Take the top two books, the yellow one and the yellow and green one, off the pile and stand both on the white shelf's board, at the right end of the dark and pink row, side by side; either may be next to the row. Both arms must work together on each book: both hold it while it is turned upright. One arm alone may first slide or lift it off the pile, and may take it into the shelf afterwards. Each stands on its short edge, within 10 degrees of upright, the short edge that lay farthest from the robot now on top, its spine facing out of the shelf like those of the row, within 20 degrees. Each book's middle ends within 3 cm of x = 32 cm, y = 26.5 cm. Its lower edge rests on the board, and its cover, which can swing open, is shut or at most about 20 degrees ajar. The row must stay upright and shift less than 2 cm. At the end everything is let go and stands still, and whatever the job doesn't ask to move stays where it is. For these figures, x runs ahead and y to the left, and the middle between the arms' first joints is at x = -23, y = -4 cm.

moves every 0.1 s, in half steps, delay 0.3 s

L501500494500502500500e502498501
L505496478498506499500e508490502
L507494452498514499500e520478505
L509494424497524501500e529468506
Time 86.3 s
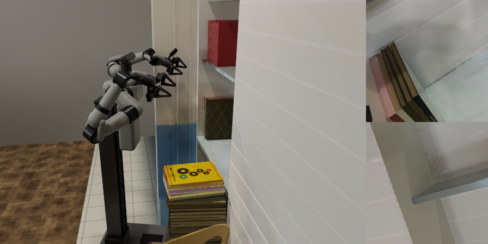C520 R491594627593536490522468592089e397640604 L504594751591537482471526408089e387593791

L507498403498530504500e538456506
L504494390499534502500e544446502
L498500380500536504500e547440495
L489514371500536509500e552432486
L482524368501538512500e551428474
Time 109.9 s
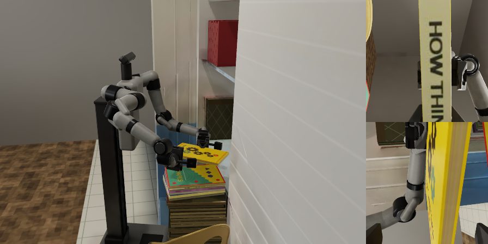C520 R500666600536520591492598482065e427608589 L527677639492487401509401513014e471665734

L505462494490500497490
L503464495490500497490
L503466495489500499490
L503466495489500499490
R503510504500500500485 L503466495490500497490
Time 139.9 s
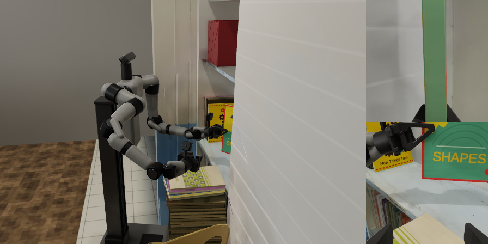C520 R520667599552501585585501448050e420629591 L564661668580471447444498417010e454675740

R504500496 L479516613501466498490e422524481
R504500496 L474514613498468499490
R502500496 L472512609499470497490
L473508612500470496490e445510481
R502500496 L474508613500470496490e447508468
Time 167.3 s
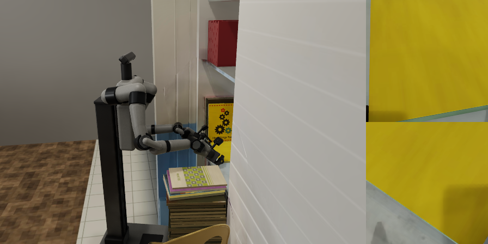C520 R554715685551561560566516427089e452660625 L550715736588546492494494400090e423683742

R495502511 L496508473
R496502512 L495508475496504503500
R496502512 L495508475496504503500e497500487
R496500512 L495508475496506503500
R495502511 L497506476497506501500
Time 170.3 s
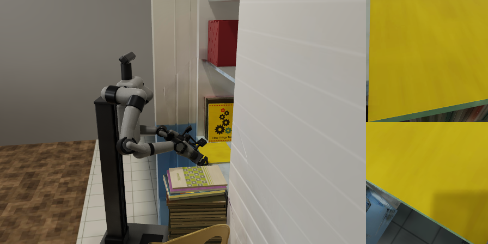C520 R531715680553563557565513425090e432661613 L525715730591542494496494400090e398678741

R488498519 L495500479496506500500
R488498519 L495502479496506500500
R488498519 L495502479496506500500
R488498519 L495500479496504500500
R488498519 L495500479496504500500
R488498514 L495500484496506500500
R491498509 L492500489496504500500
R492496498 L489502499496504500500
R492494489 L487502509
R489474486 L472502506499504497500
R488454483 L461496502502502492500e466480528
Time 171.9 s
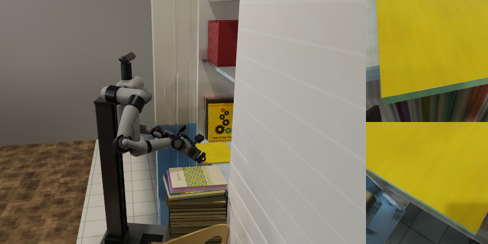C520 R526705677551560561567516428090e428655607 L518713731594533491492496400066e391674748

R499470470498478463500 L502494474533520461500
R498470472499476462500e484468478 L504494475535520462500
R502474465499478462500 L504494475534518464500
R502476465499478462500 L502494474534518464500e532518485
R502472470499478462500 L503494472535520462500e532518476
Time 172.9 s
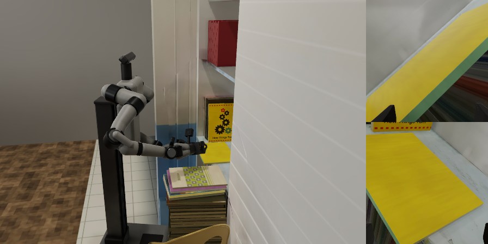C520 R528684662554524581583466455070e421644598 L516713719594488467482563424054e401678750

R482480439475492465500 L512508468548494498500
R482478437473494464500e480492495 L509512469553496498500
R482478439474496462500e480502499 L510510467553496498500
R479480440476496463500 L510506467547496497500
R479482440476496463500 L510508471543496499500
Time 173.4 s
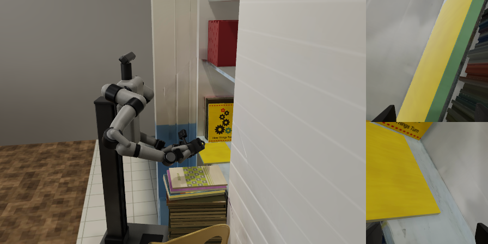C520 R525676648552519583569432473065e419643597 L521714712594499466488592462054e402679743

R483468431476502463500 L507504481530498499500e507500517
R483460427479506462500 L502498487514500498500e509500527
R479460422481510463500 L496502494507502499500
R479458418482514464500 L495504497
R480454420484514465500 L494504495
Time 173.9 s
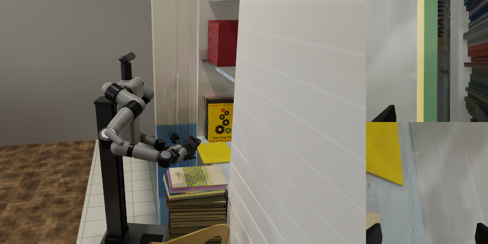C520 R521668630557520579541409494065e414644597 L524716706595508471490599496054e402679741

R482454421484514465500 L494504495e504498522
R487466442489510474500 L494504495e507498526
R492474462494508481500 L497504496
R497482485496502489500 L497504496
R500490496 L496504496
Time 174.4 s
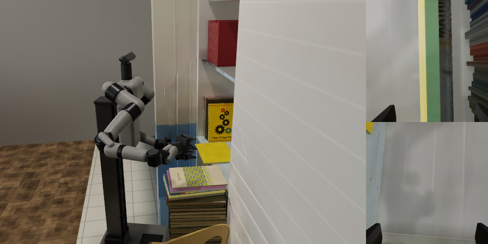C520 R516657610570515569512401509065e410650602 L524716706596509472490600498054e403679744

R502494501 L496504496
R499496502 L497502496
R499496502 L497502496
R499496502
hold
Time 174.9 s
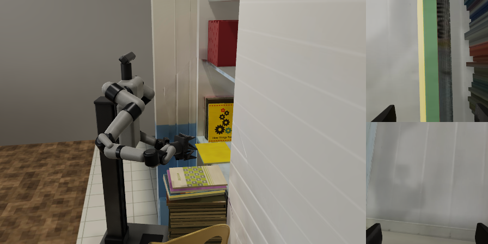C520 R515655606573512567506401511065e410652603 L524716706595509471490600498054e404679746

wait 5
L504500500
L509500500
L521498502501496498500
L529498504501494498500
L537494503500492496500e532508498
L538492501500492496500e535508498
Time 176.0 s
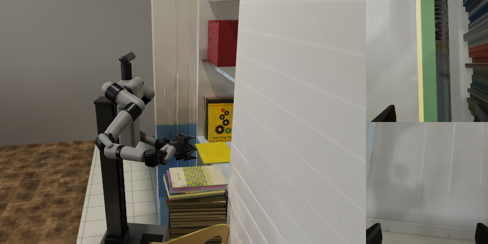C520 R515654606573512568506401511065e410652603 L524717706595509471490599498054e405679746

L537492503502494496500
L534492504500492496500
L526494502499494497460
L517494502499496497460
L510496503501498498460
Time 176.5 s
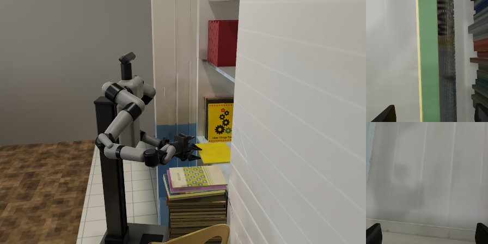C520 R515654606573512568506401511065e410652603 L532717707597508477491600499054e411681745

L506496501501500498481
L502502501502500501489
L502502501502500501489
L502502501501500503489
hold
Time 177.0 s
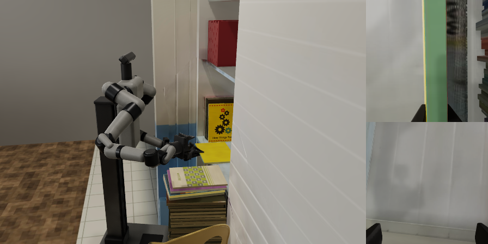C520 R515654606573512568506401511065e410652603 L535716707598506479494600498011e414681743

L502500501500500500490
L500498500
L496484498503500495490
L496472500502500492490
L496460500502500487490
L494454499501500485490
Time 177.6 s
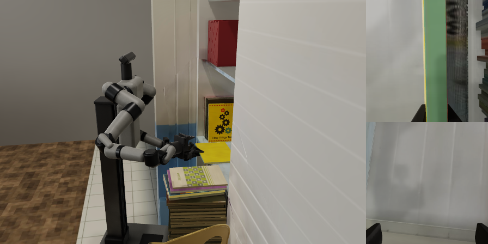C520 R515654606573512568506401511065e410652603 L535715707598506479494600498011e414681743

L498442495500508482490
L508430493498514481490
L515428488497524483490
L522430488497530485490
L523430489497532485490
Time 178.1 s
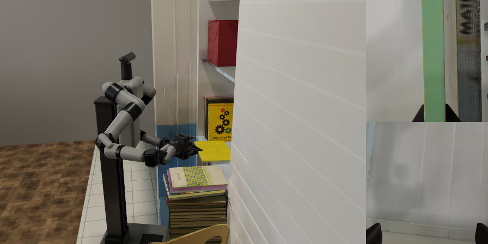C520 R515654606573512568506401511065e410652603 L532711706597502476498600500010e412681746

L522432487497532485490
L520432483497532485490
L518430482494532486490
L508434466495524488490
L498442450496518489490
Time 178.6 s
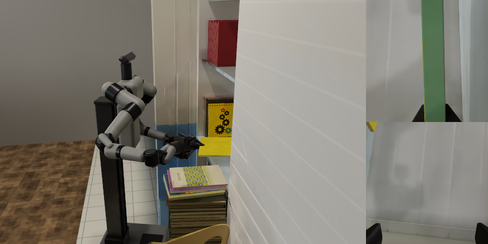C520 R515654606573512568506401511065e410652603 L535701702587495451504600497010e418680756

L483448427495512493490
L479448418496508496490e489510463
L478444419494504495490
L482446426494502495490
L483448424494502495490
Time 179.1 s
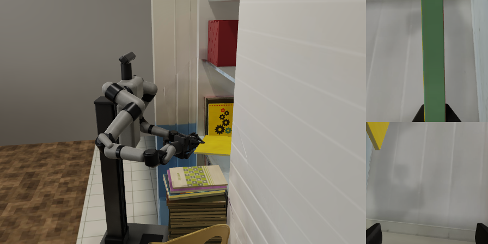C520 R515654606573512568506401511065e410652603 L534693690577492437505600494010e423679758

L483448424494500495490
L482446426494500495490
L482448426496502496490
L484448429496502496490
Re499502502 L497460462496500496490e521500495
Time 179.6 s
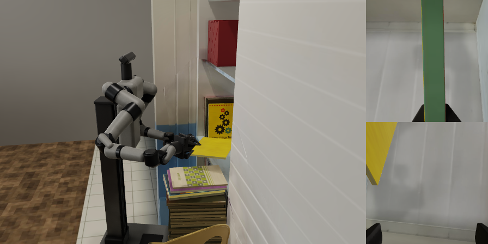C520 R515654606573512568506401511065e410652603 L527687669575493434504600493010e421681749

Re499502502 L506470492496498496490e528498516
L505466478496502494490
L504448462496512496490
L505426455494522499490
L526410480493526496490
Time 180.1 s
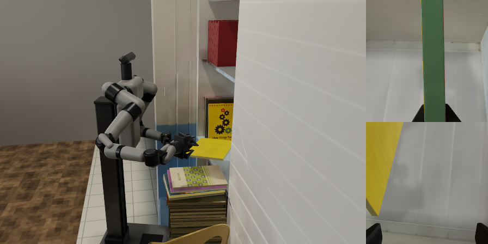C520 R515654606573511568506401511065e410652603 L523682657574493433503600493010e424681746

L536400491491528495490
L535404493493530496490
L528410489493530496490
L518426491494522495490
L512442495496516496490
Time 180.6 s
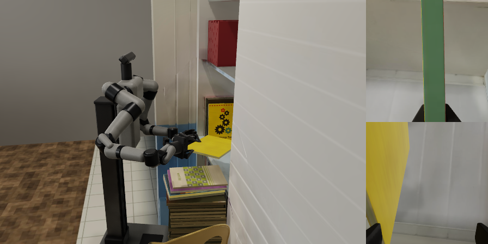C520 R515654606573511568505401510065e410652603 L526672650559496419495599491010e434680748

L506460496496508496490
L503468499495502493490
L500472500494502495490
L500472500494502495490
L500470500494500495490
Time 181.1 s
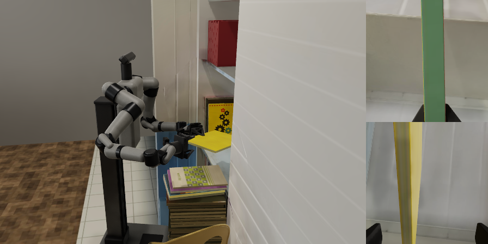C520 R515654606573511568505401511065e410652603 L530663649546496412493599492010e444678750

L502470501494500495490
L502470501494500495490
L502470501494500495490
L502470501494500495490
L502470501494500495490
L502470501494500495490
L500478500496500496490
L498490499
hold
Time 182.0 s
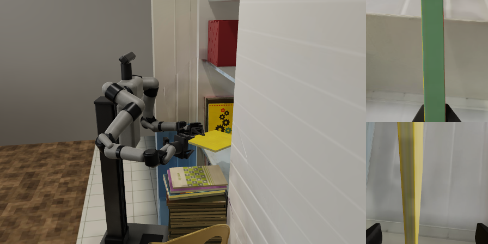C520 R515654606573511568506401511065e410652603 L530662649546495412493599491010e444678750

hold
hold
R510504503500498500484
R517506506500496500484
R527506509500494500493
R532504512501492498500
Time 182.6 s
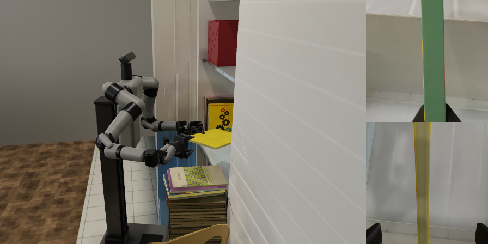C520 R516654606572511568506401511062e411652603 L530660649546493412494599489010e444678749

R533500519502494496500
R531496523e517492493
R528498525e508492493
R526502529
R521498520498500499460
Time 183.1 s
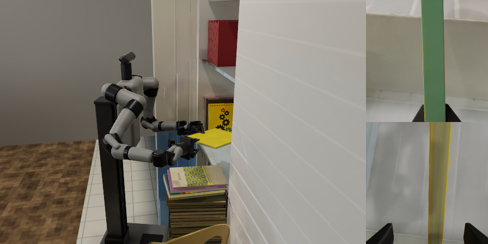C520 R522657610569512571505401511049e418652602 L530660649546493412495599489010e444678749

R515498514500500500460
R507500508500500500465
R503502504500500500486
R501504503500500500490
R501504503500500500490
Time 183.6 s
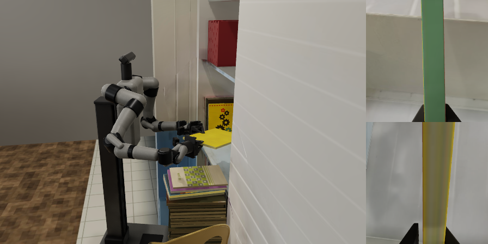C520 R527657614569511571505401511012e420651602 L530660649546493412495599489010e444678749

R501504503500500500490
R501502503
R500496504496500504490 L500498500496502504490
R498490508492502507490 L499496502492504507490
R494474512484504514490 L496492504486506515490
R488468514478506520490 L493492505480508521490
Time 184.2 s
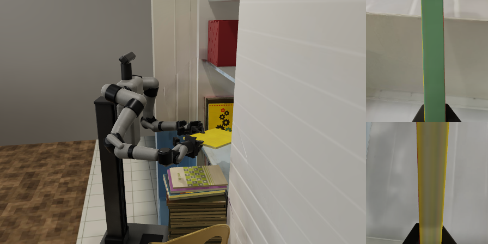C520 R527656614569511571505401510011e419651601 L530660649547493412495599489010e444678749

R488466519477508524490 L492492507477510524490
R490468520476508526490 L494494508478510525490
R494472521477508527490 L492500507478510525490
R495472522477508527490 L493498510478510525490
R496474525477508527490 L491498509480512526490
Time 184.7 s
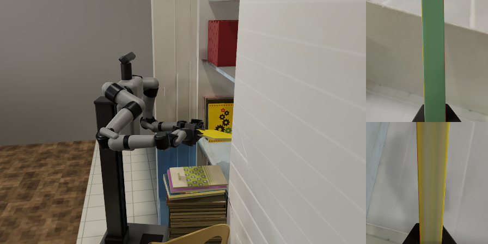C520 R526647618570531564520405525011e413643597 L530656651543485411480594474010e443678749

R496472525477508527490 L492498507478510525490
R500474527477508527490 L492500507478510525490
R502476528477508527490 L493500510478510525490e495500506
R503476529477508527490 L495500511478510525490e495500509
R505478530476506526490 L496500512480510526490
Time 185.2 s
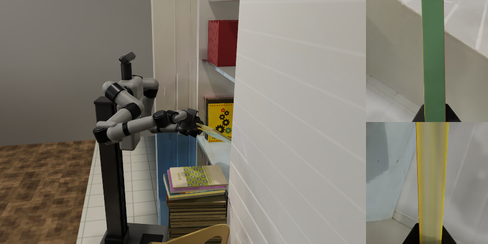C520 R525638623564559550543419540011e412635594 L528654653541476412457580459010e441679748

R507482530477506527490 L495504511480510526490
R507484530477506527490 L493508510479510528490
R509488531476508526490 L493510510479510528490
R509492531477508527490 L495512511481510529490
R511498532478506529490 L495514511481508529490
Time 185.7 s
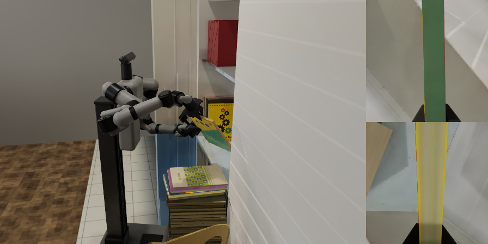C520 R526631630551580532563440549011e419620591 L527653656540468414437559449011e438680748

R513500531477506528490 L495516509481508529490
R513502531477506528490 L494514508481510529490
R514504530478508529490e560398546 L494516508481510529490
R515510528479506528490e562414554 L492518507484510528490
R513516527481506529490 L492522507486510529490
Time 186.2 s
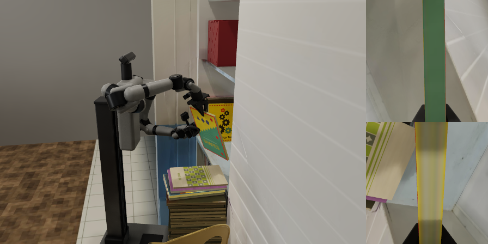C520 R529629637531594513578466553011e431594593 L526655659542462418422532446010e434680748

R508516520486506522490 L492520503489508521490
R506512514490504515490 L493516501493506514490
R502512505494502508490 L495514497498506508490
R498510504 L496510498
R499506502 L496508498
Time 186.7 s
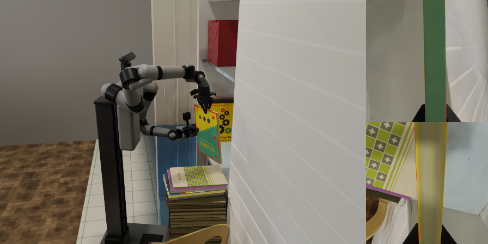C520 R533629643512599498585490551011e444575605 L525657661545459421415508448010e430681748

R498504504 L496508498
R498504504 L496508498
R499506502 L496508498
R499504502 L496508496
R498504504 L497506496
R498504504 L498506499
R499504502 L498506499
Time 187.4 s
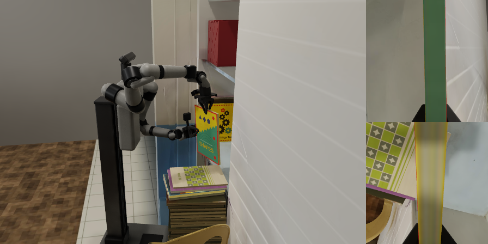C520 R533630643510599497586493551011e445573606 L525658661545460420414505449010e429681748

R499504502 L497506496
R498504504 L499506497
R498504504 L498506499
R498504504 L498506499
R498502504 L497506496
R498502504 L499504497
R499502502 L498506499
L498506499
R499502502 L497504496
R498502504 L499506497
R498502504 L498506499
R499502502 L496506498
L497504496
L497506496
L498506499
R501502503499500502540 L498504499
R501502503499500502540 L497506496
R500502500500500500531 L496504498
R498500499502500501510
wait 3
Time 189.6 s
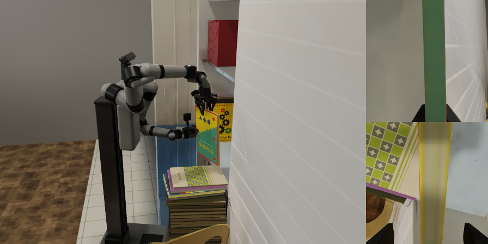C520 R533630643509599495586494551049e446573607 L525658661545460420414504449010e429681748

hold
R500498500
R500486500 L498506499
R503474499 L500510500
R503462495 L501520498
R499454493e486474511 L500522500
R490462484e477478502 L512520511500492500490
R485474472 L527514523499486502490
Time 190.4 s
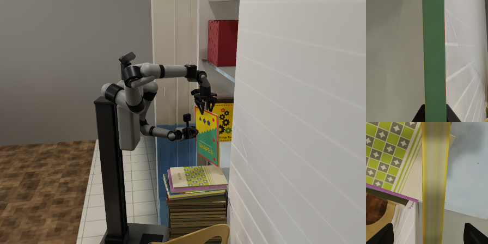C520 R532629643507600496586496551049e445573607 L524660661545460420414505449010e429681748

R478488469 L548508542500474504490
R478496464 L561504556500466504490
R482496473e474498489 L569502567502462505490
R488496483e479488498 L569500567502464505490
R498492495 L566502574500464504490
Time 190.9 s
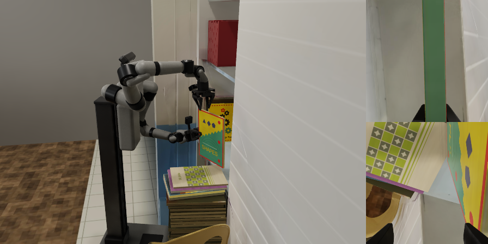C520 R529622638508600496586495551049e441571606 L531665668556462426421503439010e428681747

R503492499 L563502579498464504490
L562508581499464502490
Re495480511 L559514582499466502490
Re495474515 L550508583498466499490e520500492
R504496502 L542498586497464496490e517500493
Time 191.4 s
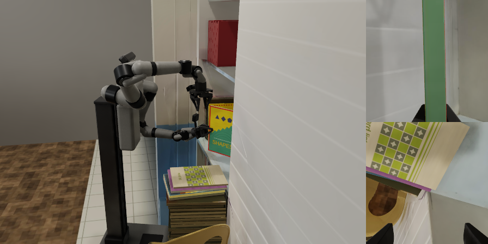C520 R526622635507600496586496551049e437570604 L548667688578465449445500416010e429682743

R502496505 L519496586497462496490
L501500586498460499490
L484504588496460500490
R504498502e495480513 L479504590496460498490
R504498502e495480513 L485498551499476497490e482500478
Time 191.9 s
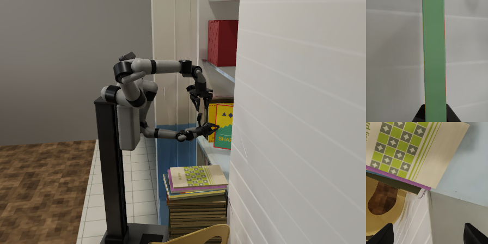C520 R526622634507600496586496551049e437568606 L557670711591465478476498403010e431682739

R502496501 L491498545499482497490e489500481
L489498557497478496490
L488502572498478495490
L489506566498484495490
Re496484512 L494508551497492496490
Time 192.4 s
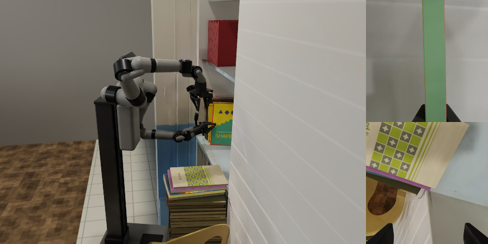C520 R527622634508600496586495550049e436565607 L554673728594466504502495400010e425683735

Re496482512 L496514547498494499490
L498508535501496498490e501500494
L498504521501498498490e502500492
L500500504
hold
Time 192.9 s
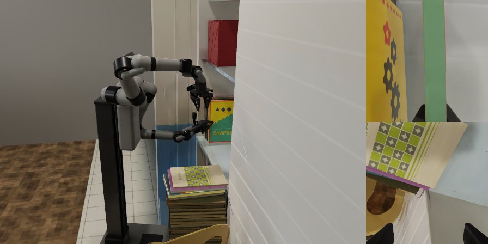C520 R527622634508600496586495551049e436564609 L551676745592464517515492401010e425683734

L502496496
L501496498
L501496498
L502496496
L502496496
L504494497
L504498502
L503500504
L504502511500500496490
L504502513
L506502514
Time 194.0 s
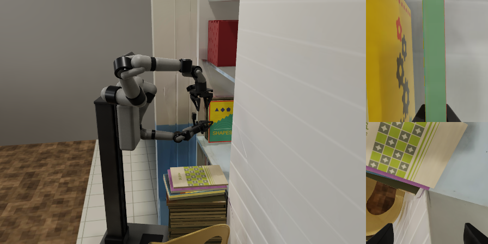C520 R527622634508600496586495551049e436563609 L551677747592464517516492402010e425683734

L506500510e510500498
L504500504e509500496
L504500500
L504506497
L505510498
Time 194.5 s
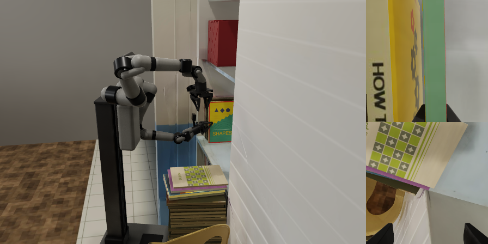C520 R527622634508600496586495551049e436563609 L551680750591463518516491402010e426683734

L505514498
L505520498
L504524497
L504526497
L504526497
